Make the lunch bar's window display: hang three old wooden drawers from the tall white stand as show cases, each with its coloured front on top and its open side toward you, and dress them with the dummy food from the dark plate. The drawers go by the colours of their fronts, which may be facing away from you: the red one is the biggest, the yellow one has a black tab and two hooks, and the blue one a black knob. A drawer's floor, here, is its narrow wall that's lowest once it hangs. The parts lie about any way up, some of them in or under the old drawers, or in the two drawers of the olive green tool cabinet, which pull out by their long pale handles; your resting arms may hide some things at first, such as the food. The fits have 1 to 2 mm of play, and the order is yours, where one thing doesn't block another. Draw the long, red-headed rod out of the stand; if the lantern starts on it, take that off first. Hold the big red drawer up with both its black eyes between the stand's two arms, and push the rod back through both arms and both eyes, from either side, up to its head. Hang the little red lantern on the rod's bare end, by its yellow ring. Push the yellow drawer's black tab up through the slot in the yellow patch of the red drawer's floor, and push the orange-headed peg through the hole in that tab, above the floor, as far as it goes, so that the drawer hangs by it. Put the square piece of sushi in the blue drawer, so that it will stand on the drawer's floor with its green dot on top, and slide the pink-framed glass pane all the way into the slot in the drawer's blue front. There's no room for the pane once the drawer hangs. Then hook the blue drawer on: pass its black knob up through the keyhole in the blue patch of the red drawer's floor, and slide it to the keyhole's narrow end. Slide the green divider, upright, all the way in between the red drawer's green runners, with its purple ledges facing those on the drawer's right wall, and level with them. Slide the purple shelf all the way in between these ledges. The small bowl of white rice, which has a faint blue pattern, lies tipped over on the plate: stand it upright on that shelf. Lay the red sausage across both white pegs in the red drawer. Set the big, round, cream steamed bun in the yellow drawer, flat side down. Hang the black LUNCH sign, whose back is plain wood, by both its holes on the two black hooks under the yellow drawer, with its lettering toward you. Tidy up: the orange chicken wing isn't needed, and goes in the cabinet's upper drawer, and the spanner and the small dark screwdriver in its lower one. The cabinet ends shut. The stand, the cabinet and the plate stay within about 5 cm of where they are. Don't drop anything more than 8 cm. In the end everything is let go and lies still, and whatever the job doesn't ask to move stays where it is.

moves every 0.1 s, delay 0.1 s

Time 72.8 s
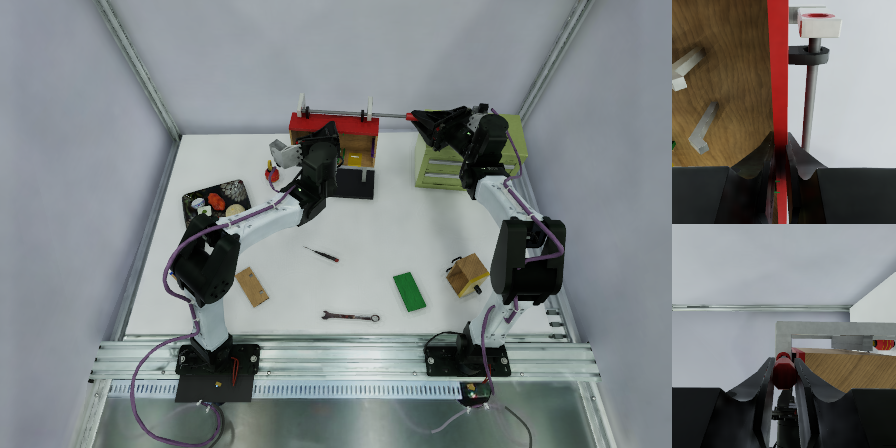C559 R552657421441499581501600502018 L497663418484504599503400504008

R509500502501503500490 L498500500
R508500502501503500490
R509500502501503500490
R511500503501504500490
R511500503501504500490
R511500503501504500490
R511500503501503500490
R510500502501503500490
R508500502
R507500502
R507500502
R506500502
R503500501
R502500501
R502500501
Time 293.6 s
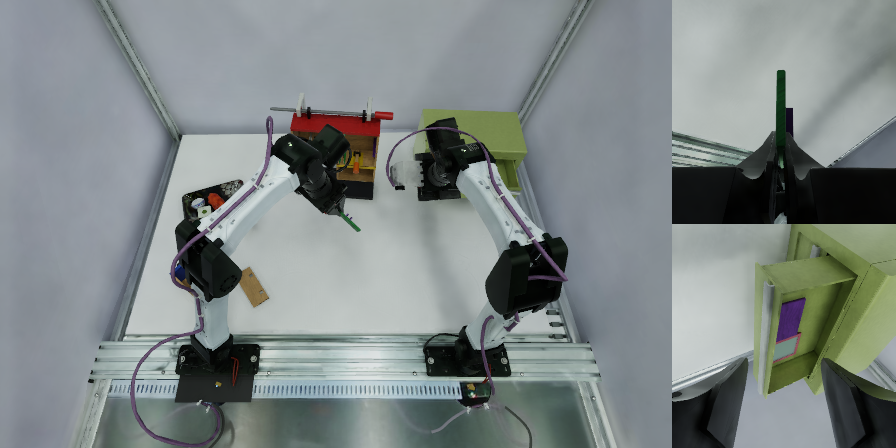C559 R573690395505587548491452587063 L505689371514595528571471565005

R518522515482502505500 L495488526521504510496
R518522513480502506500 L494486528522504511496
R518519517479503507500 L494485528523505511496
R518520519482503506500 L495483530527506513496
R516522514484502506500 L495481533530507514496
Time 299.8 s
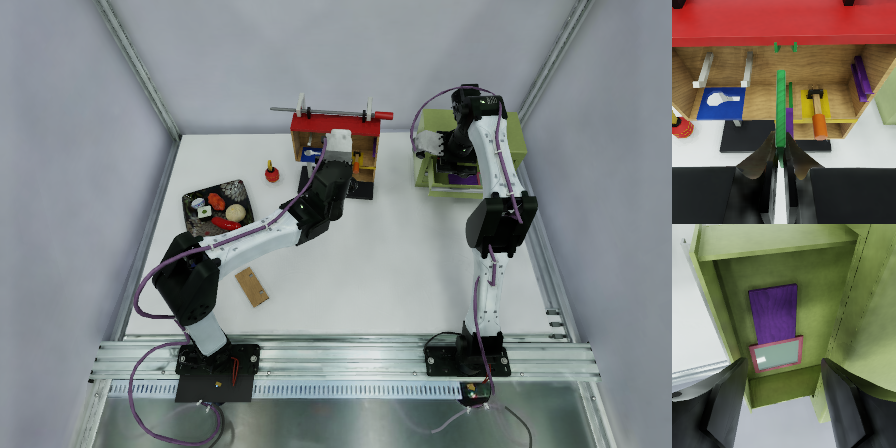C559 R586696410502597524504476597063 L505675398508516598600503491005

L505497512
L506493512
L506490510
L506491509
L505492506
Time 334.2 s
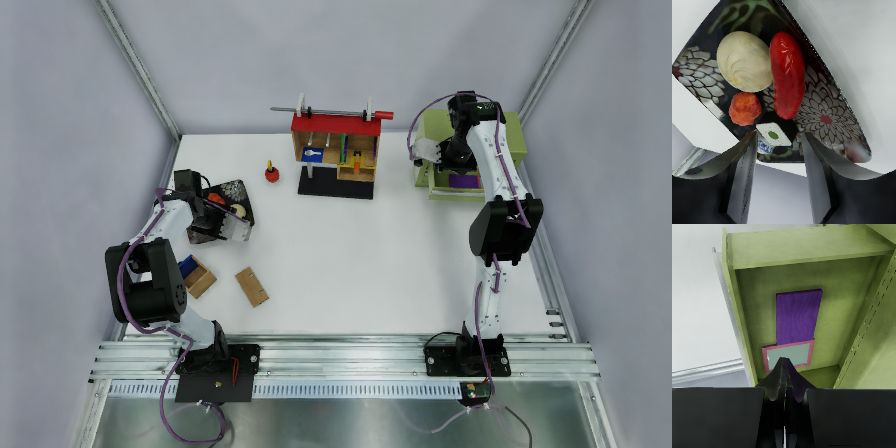C559 R584697403503598521503479598000 L417724382518590539470543415038

L500505497
L500505497
L500503499
hold
hold
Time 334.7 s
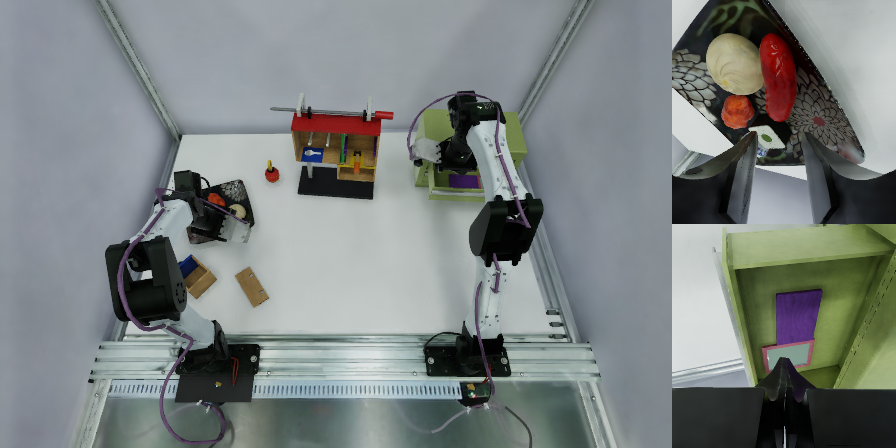C559 R584697403503598521503479598000 L417725381518591537470541414038

L500498501
L500497502
L500497502
L500498502
L500497502
L500498502
L500498502
L502504507502500501500
L504510512
L506518515
L507525516
L508523513
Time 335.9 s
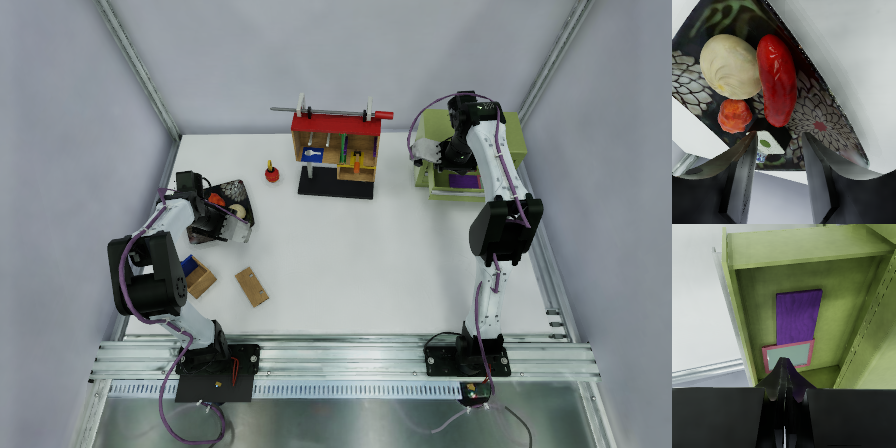C559 R584697403503598521503479598000 L417728383517592536470540413038

L509520509
L508517504
L508517501
L507516498499500499500
L507515496
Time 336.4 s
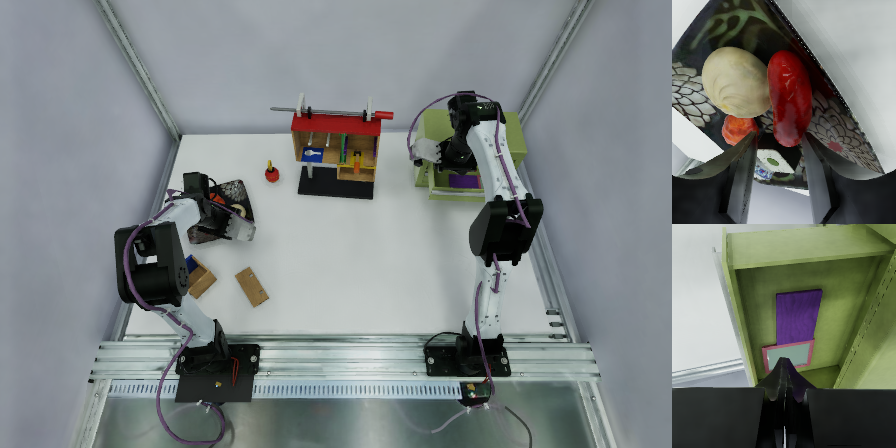C559 R584697403503598521503479598000 L417733387516591539469542414038

L507512495
L507511494
L507511494
L507511494
L506509495498500499462
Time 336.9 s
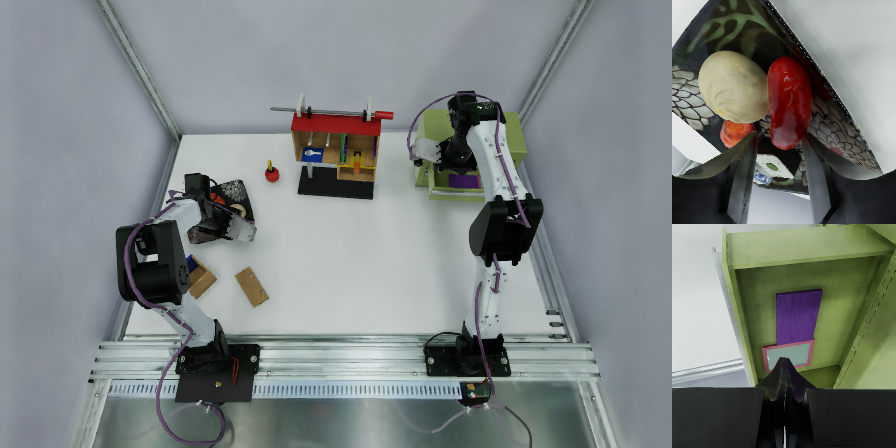C559 R584697403503598521503479598000 L418734387516591539470542414038

L504505497498500499462
L501501499499500500473
L501501499499500500474
L501501499499500500474
L501501499499500500474
L501499497
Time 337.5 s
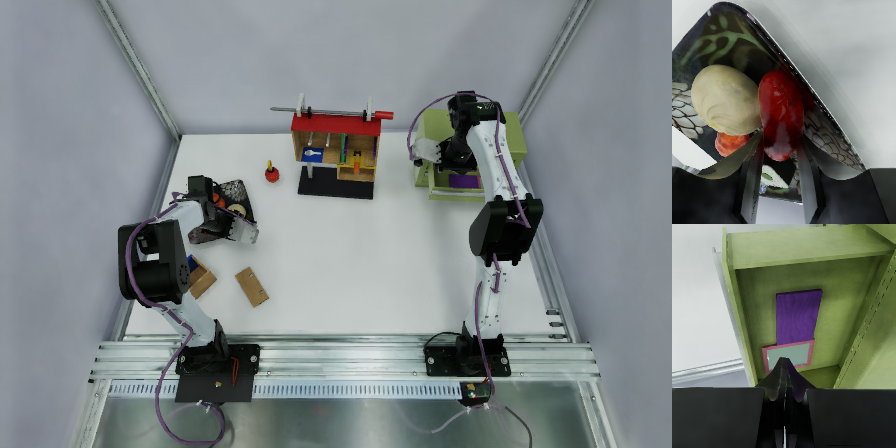C559 R584697403503598521503479598000 L419736387517591538470541414027

L501496496
L501489496
L501482496498500500490
L501478497
L500474499
L499472501
L499469503504500500490
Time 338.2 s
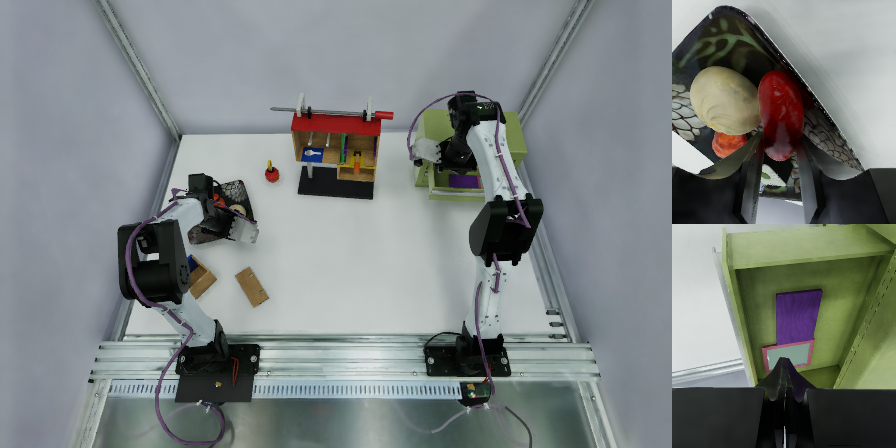C559 R584697403503598521503479598000 L420735385517593533470537412027

L498471505505500501490
L498472507506500501490
L498475509506500501490
L498476509506500501490
L498477510506500501490
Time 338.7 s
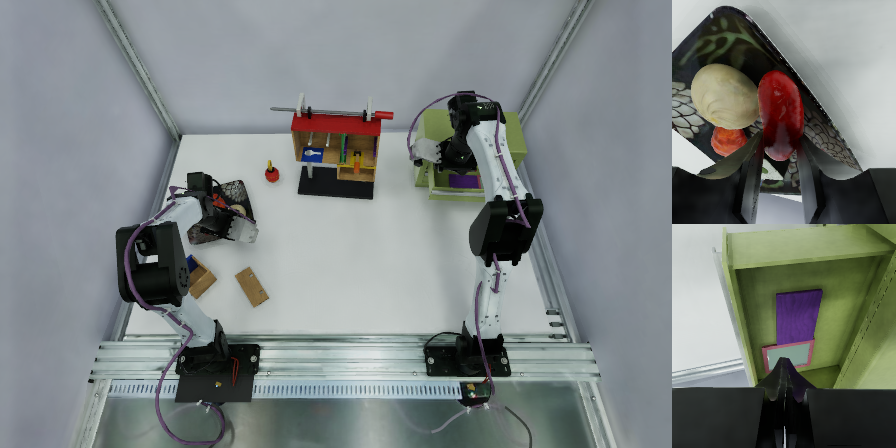C559 R584697403503598521503479598000 L420733383517593532470536411027

L498477510506500501490
L498478510506500501490
L498485506504500500490
L499495502
L499502499
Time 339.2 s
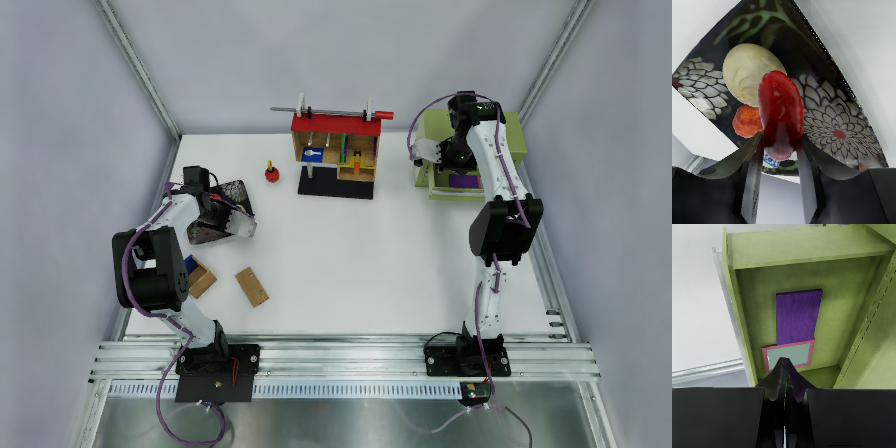C559 R584697403503598521503479598000 L419727387517591537470541414027

L500504498
L499503499
L500503500
L500503500
L501503500
L500503500
L500503500
L501503500
L501503500
L506497503503499499490
L511492507507497498490
L525479512514495497490
L538468514521493495490
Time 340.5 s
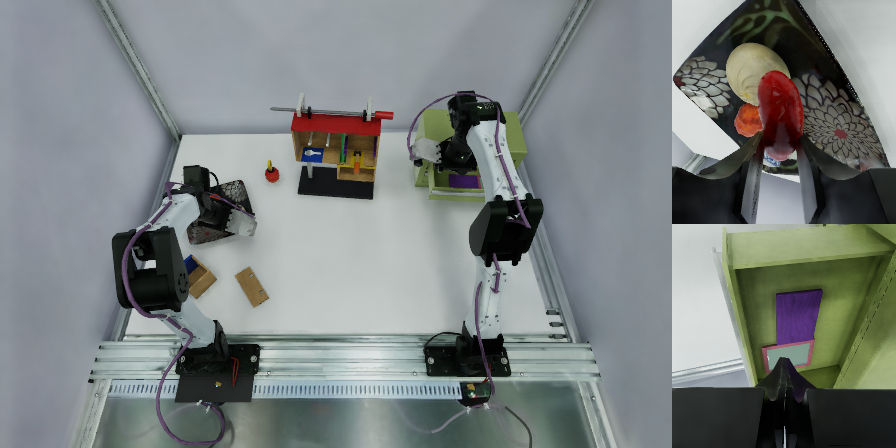C559 R584697403503598521503479598000 L420726387517591539471542414027

L548456514526492494490
L548447517530490494490
L545445520532488493490
L544447520532487493490
L543448519532487492490
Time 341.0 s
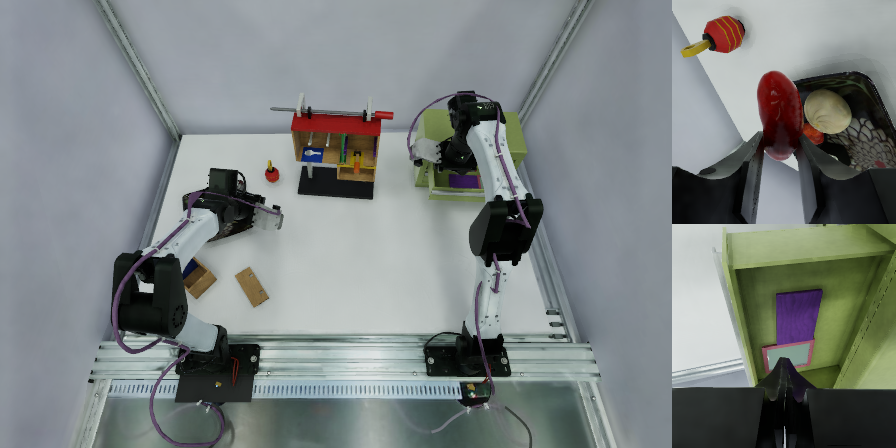C559 R584697403503598521503479598000 L441713392521575562476566429027

L542445519533486492490
L541441519534486491490
L540438518534486490490
L540436518535486489490
L540438517534486489490
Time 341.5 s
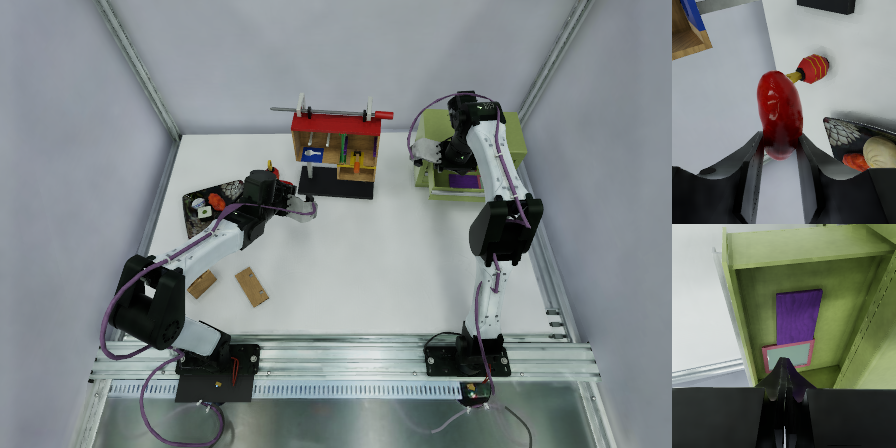C559 R584697403503598521503479598000 L463698397522550584483586453027

L540440518534486488490
L541436518534486487490
L540431518535487486490
L539429516534488486490
L525441511527489488490
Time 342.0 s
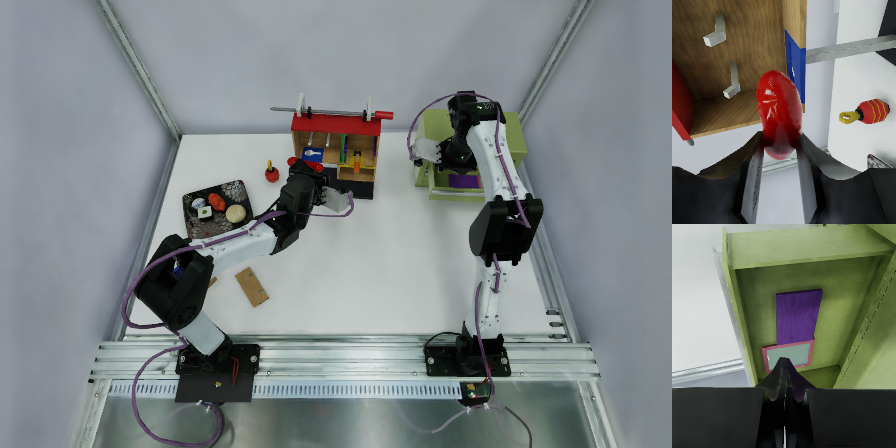C559 R584697403503598521503479598000 L484686403519521596491598480027

L512455506520491490490
L501466502514492492490
L499473501511494493490
L502477501509495494490
L502481500508496495490
